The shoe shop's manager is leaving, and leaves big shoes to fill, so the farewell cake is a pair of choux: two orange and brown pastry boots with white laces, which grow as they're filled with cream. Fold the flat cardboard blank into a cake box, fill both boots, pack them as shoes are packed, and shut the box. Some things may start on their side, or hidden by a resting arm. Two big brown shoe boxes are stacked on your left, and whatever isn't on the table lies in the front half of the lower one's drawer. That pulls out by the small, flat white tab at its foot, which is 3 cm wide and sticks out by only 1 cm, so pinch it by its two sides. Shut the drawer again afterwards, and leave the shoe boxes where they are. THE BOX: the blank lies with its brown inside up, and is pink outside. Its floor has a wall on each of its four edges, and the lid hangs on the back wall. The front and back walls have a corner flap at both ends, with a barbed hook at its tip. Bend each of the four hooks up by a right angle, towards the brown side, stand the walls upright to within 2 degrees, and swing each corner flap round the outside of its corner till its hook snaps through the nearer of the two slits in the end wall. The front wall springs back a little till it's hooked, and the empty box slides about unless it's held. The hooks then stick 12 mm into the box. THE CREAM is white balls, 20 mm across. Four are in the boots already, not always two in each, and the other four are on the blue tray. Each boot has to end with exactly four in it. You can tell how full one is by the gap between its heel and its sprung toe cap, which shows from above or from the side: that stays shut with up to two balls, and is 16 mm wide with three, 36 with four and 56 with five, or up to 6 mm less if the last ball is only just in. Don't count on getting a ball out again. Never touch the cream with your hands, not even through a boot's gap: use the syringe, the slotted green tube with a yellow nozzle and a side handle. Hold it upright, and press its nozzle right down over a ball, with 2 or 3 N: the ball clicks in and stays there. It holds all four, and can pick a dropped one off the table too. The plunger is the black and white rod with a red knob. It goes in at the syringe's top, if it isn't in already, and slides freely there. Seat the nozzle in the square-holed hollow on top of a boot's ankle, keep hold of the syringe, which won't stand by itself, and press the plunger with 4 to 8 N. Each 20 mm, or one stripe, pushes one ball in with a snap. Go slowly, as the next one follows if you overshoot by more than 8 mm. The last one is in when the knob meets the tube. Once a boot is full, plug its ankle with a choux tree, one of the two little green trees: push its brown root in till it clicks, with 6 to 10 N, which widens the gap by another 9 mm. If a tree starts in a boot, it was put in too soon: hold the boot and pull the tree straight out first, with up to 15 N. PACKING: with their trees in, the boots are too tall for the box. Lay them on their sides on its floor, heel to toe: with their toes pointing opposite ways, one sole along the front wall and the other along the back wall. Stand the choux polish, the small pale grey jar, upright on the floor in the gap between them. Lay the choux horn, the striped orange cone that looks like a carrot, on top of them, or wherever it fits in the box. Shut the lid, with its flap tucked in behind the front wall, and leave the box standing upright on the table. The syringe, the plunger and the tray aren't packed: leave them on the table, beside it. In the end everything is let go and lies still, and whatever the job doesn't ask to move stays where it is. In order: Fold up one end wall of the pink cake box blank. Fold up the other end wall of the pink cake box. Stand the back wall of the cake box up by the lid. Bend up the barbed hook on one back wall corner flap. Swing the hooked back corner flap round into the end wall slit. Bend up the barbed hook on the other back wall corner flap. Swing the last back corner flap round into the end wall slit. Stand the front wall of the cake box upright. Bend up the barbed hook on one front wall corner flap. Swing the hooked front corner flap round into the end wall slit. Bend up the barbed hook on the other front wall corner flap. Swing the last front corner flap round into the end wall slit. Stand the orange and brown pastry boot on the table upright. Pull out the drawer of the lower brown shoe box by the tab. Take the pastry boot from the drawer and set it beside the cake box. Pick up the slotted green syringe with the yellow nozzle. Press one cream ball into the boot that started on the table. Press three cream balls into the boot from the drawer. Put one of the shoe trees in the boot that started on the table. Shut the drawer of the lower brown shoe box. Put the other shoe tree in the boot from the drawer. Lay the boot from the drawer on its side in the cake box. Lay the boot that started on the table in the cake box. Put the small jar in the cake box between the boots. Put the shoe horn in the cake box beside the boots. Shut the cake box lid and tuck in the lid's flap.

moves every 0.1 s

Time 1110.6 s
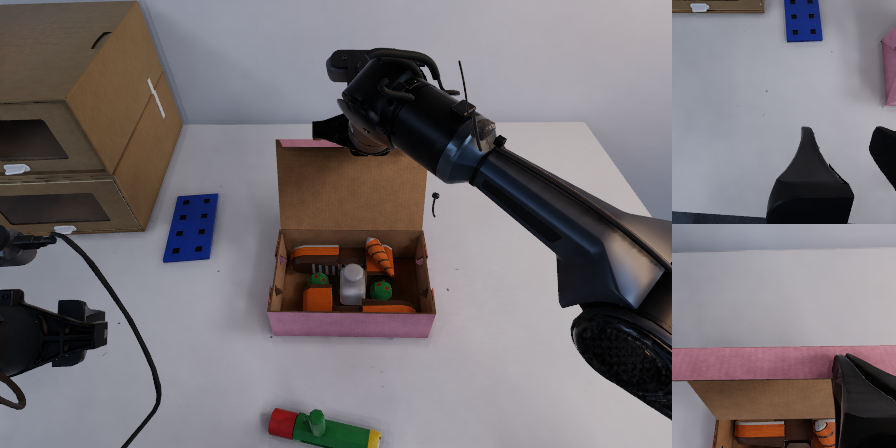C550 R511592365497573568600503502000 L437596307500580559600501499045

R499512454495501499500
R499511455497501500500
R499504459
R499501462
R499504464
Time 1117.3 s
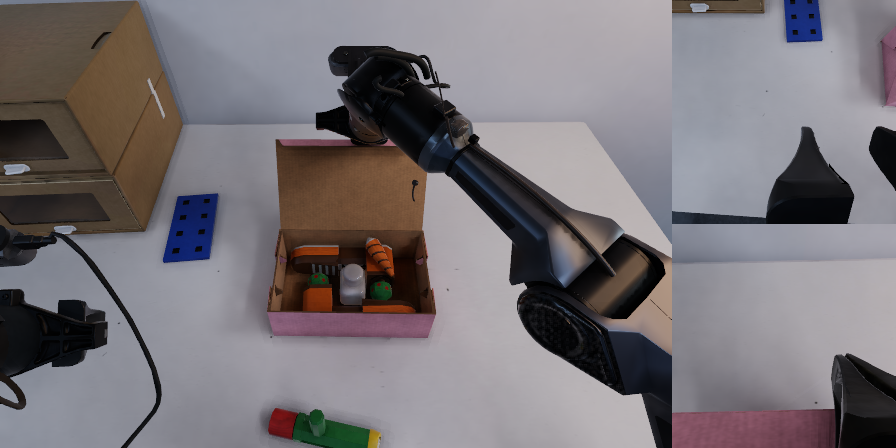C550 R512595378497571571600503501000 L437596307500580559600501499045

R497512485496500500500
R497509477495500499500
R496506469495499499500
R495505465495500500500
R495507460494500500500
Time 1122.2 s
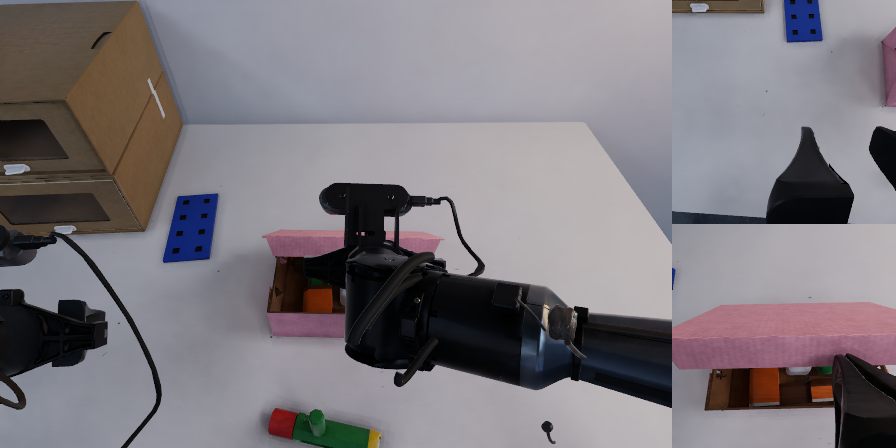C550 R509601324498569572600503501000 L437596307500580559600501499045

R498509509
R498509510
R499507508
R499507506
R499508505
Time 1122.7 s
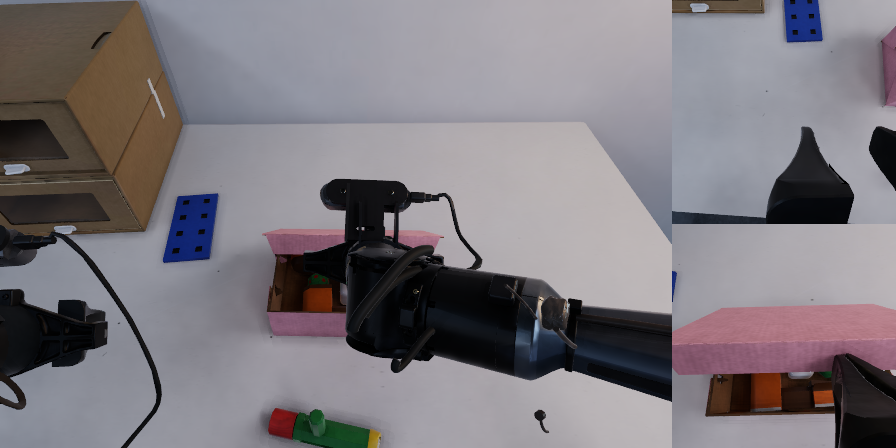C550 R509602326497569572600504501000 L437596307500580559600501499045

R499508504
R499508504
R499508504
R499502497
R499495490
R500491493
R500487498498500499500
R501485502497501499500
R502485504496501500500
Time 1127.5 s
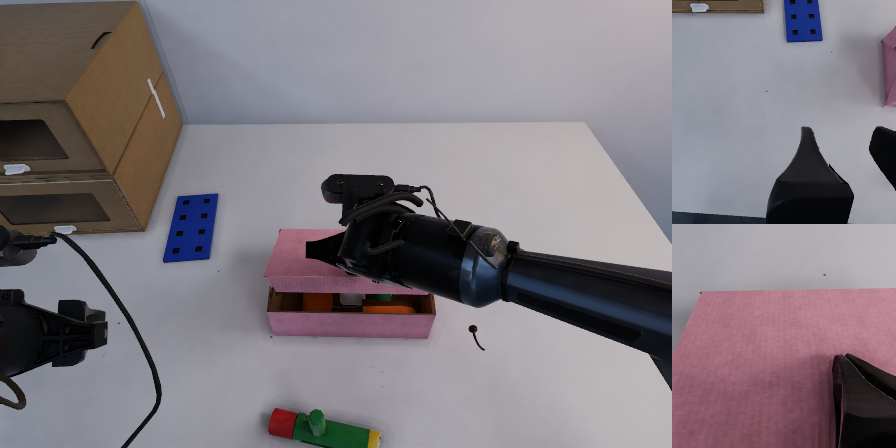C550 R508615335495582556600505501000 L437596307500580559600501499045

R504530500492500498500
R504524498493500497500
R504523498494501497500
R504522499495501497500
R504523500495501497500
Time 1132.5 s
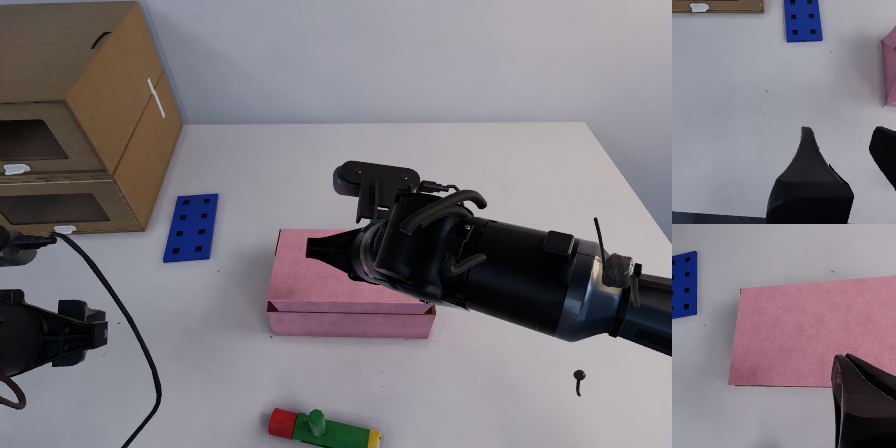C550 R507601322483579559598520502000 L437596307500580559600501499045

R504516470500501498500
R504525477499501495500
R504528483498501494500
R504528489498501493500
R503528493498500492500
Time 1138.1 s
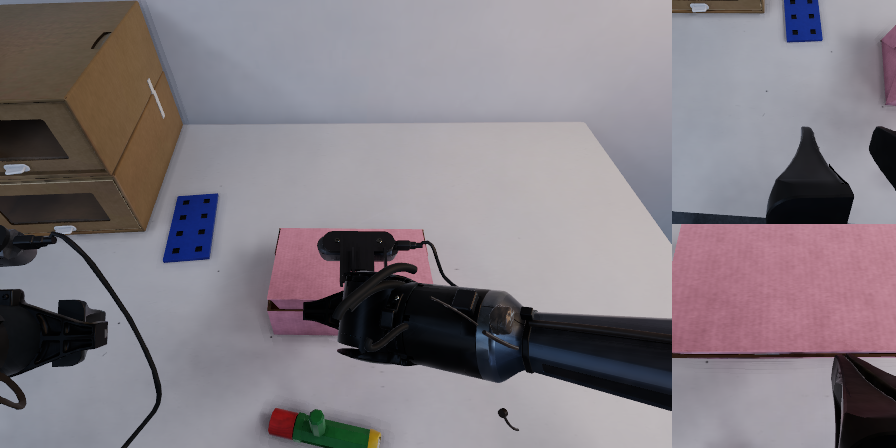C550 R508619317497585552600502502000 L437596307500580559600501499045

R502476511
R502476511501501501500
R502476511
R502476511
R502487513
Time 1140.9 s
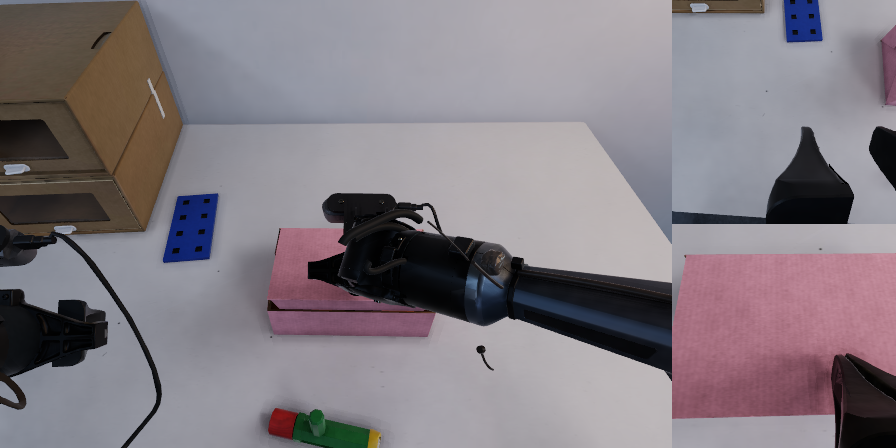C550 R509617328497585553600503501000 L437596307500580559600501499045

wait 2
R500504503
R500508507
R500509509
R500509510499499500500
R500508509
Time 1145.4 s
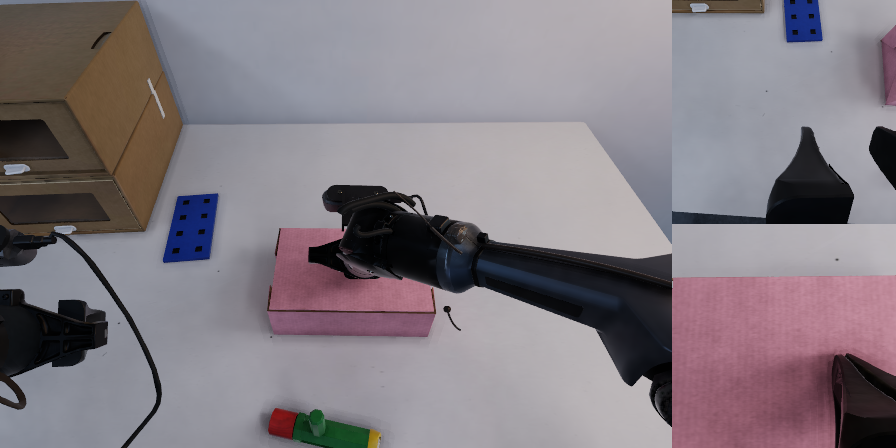C550 R508624338494586551600506502000 L437596307500580559600501499045

R502502498
R502502498
R502502498
R502502498
R502502498
R502502498
R502502498
R502502498
R502502499
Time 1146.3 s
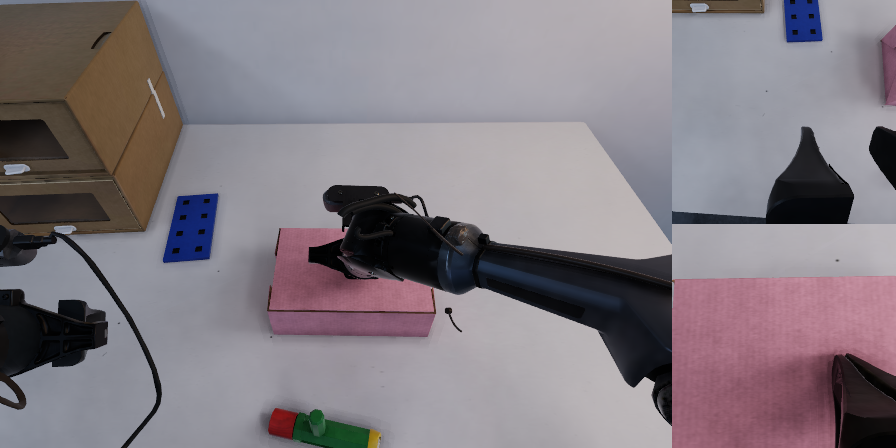C550 R508624338494586551600506502000 L437596307500580559600501499045

R502502499
R502501499
R502487495
R502473491
R505462487
R507452486500498501500
R516457485499496501500
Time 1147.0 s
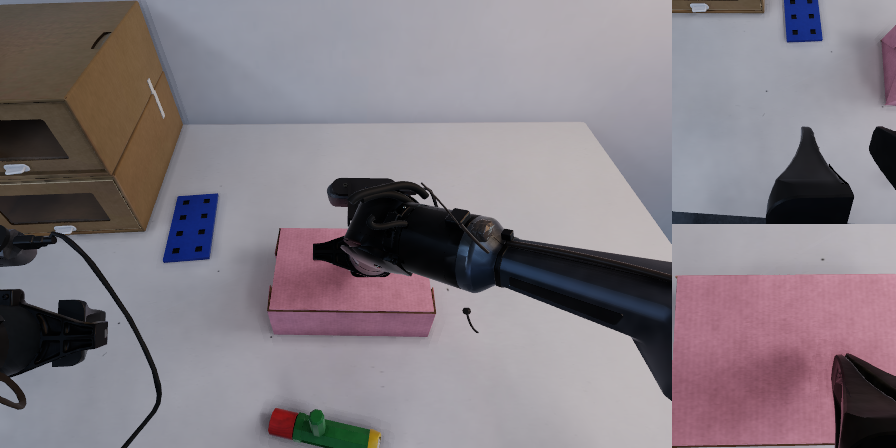C550 R511617334496587550600504502000 L437596307500580559600501499045

R526467483498494500500
R534477481497493498500
R526485487497495498500
R526485487498495499500
R530484486498495499500
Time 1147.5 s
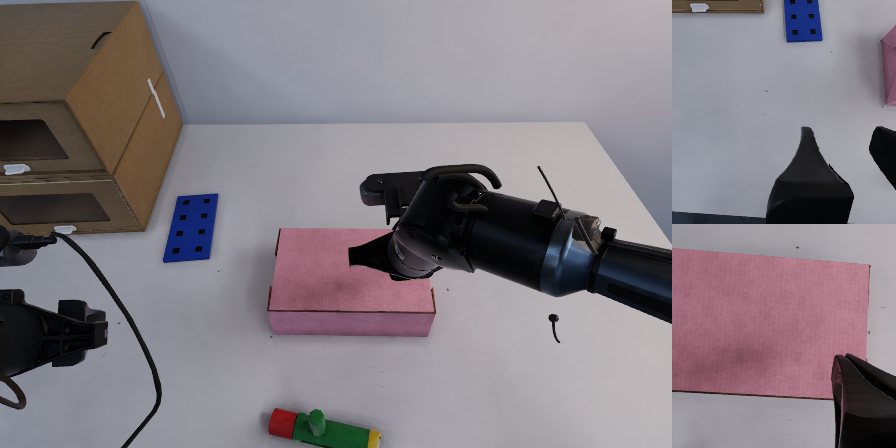C550 R523611328495589545600501509000 L437596307500580559600501499045

R537483483498495499500
R526484488499496500500
R526485487499496500500
R529484485499496501500
R536483482499496501500
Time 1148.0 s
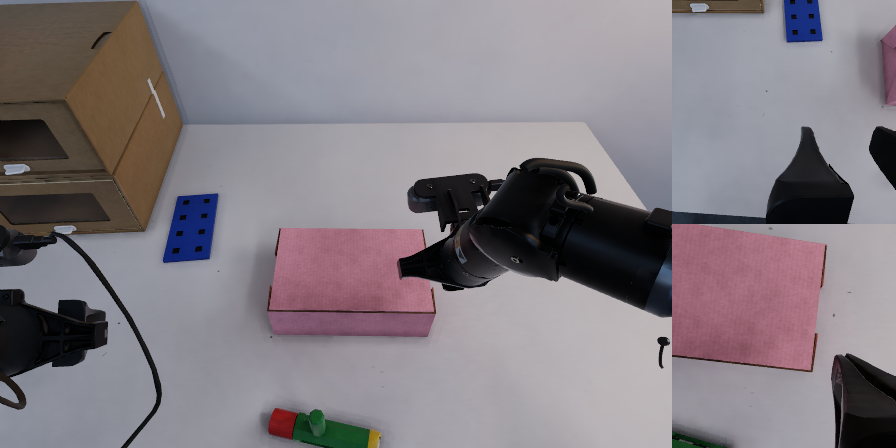C550 R536607322495591542599499515000 L437596307500580559600501499045

R525485487500497501500
R525486487501497501540
R529485485501497502540
R536484482502498502540
R524486487502498502527
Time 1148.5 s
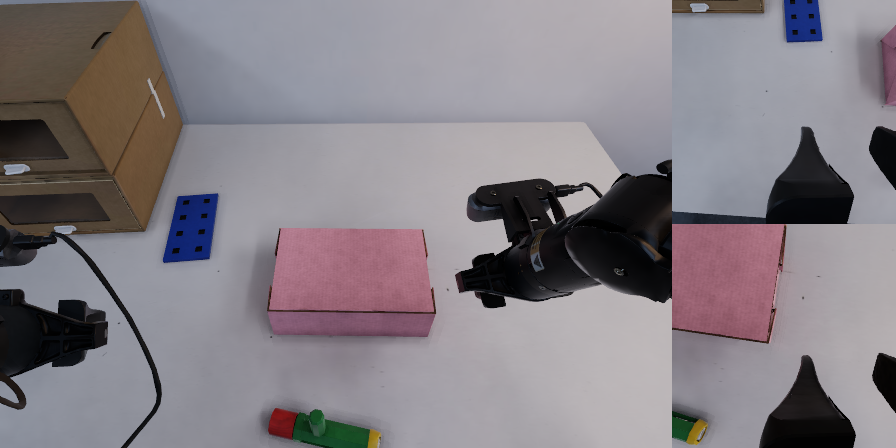C550 R549604315493591541599500517051 L437596307500580559600501499045

R524486487503499502514
R529486485504500502500
R535484483505500502500
R524486487504500502500
R524486487505501501500
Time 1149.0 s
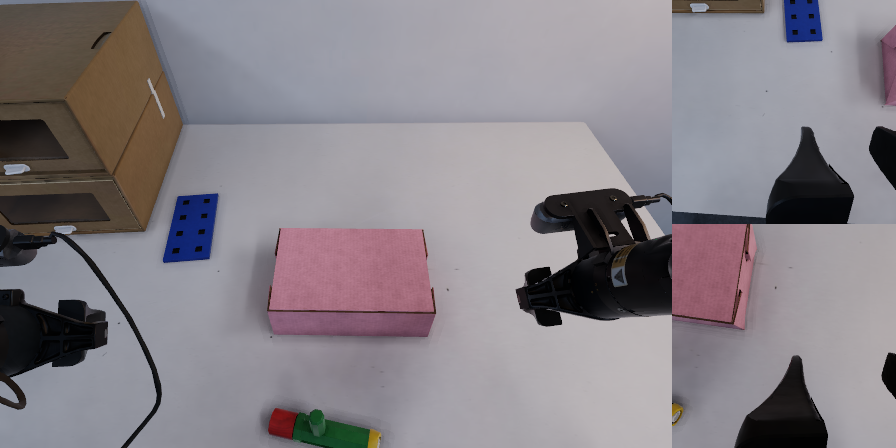C550 R561601310493589545599500515059 L437596307500580559600501499045

R528486485506503501500
R532485483507504501500
R524487487506503501500
R519488489506503501500
R517489490506503500500
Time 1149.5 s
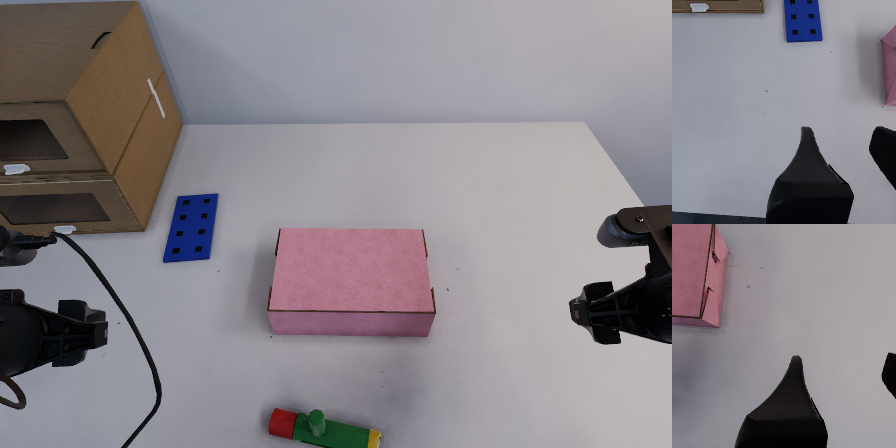C550 R572598304496586551600500509059 L437596307500580559600501499045

R516489491506504500500
R514489492505503500500
R510490493504503500500
R507491495504501500500
R506491495504501500500
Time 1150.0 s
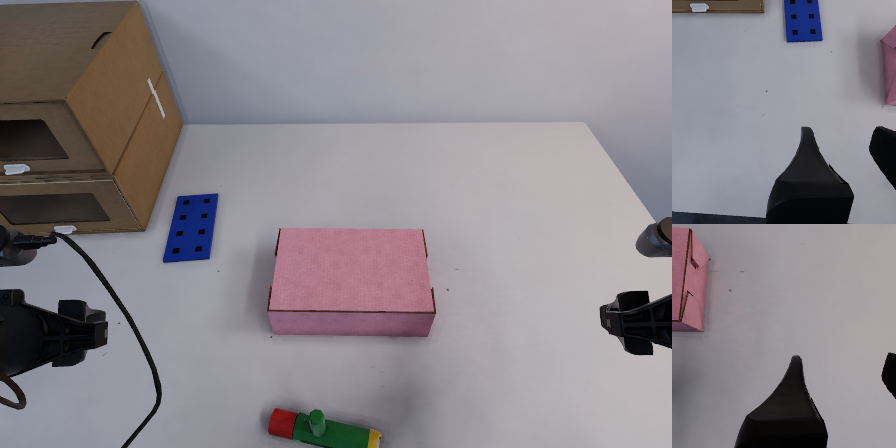C550 R579597301500584555600498503059 L437596307500580559600501499045

R506491496504501500500
R505491496504501500500
R505491496504501500500
R503491497503500501500
R500492498
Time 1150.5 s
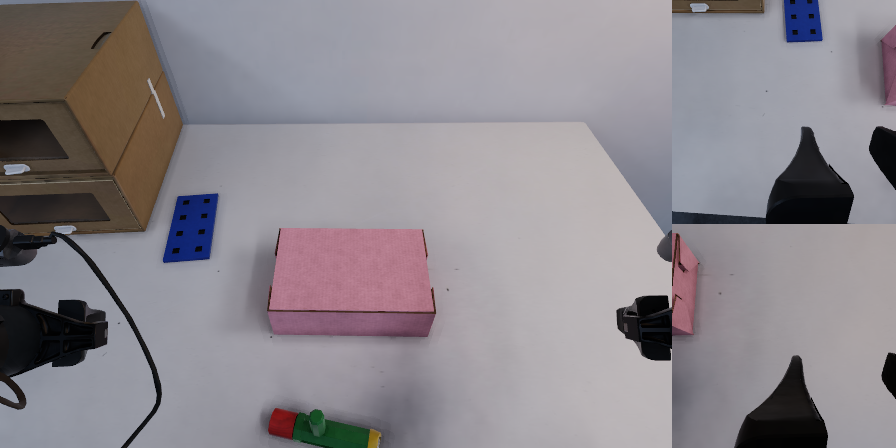C550 R582596300503582556600497500059 L437596307500580559600501499045

R498493499
R497492500
R497492500
R497492500
R497493500
R498492500
R498492500
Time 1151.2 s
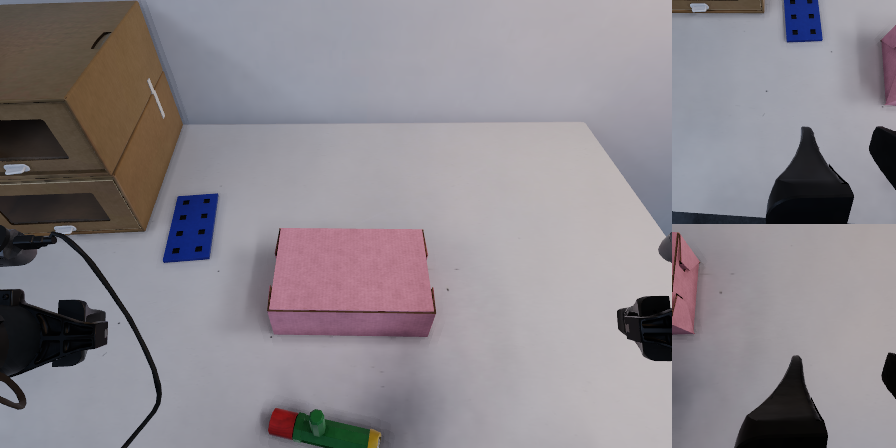C550 R582596300502583556600498500059 L437596307500580559600501499045

R497492500
R497493500
R497493500
R497492500
R497492500
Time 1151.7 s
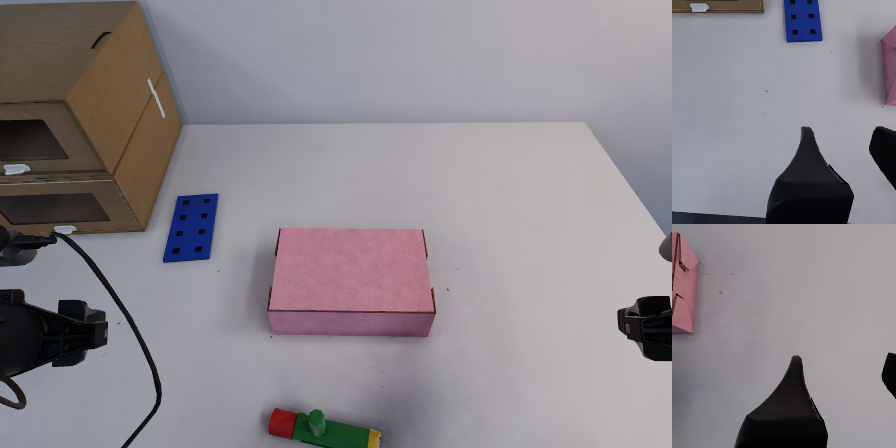C550 R582596300502583556600498500059 L437596307500580559600501499045

R497492500
R497492500
R497492500
R497492500
R497492500
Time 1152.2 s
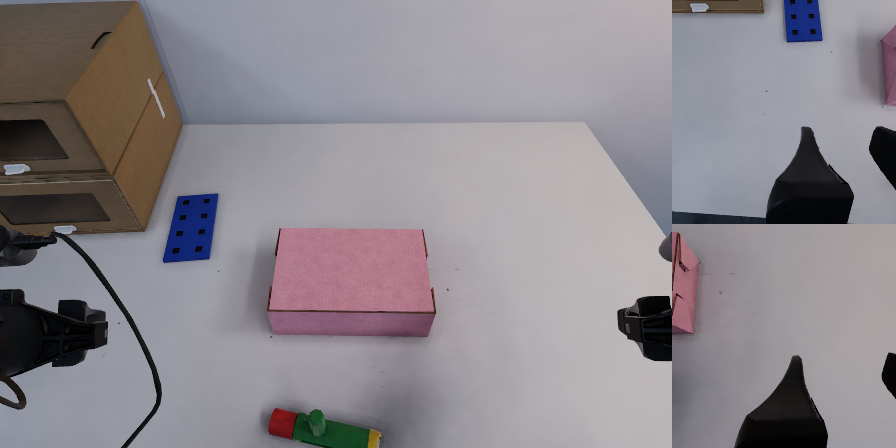C550 R582596299502583556600498500059 L437596307500580559600501499045

R497492500
R498493500
R498493500
R498493500
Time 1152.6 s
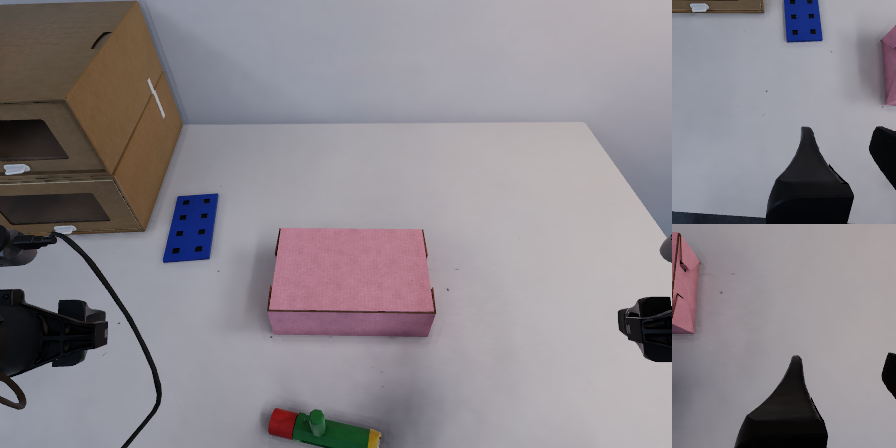C550 R582596299502582556600498500059 L437596307500580559600501499045

R497493501
done
